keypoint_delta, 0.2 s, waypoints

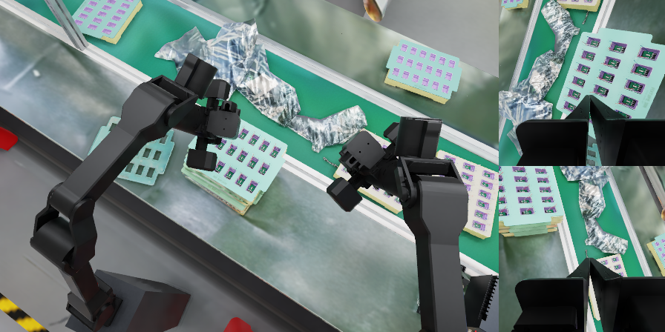R 226 606 270, -20 79 58, 70 -30 65, 0. L -44 639 350, 45 86 25, -17 36 -92, 0. Camera 855, 2 92 39, 100 -2 0

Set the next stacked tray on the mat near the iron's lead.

R498500499499499501499499501 L465521510489507484495508483
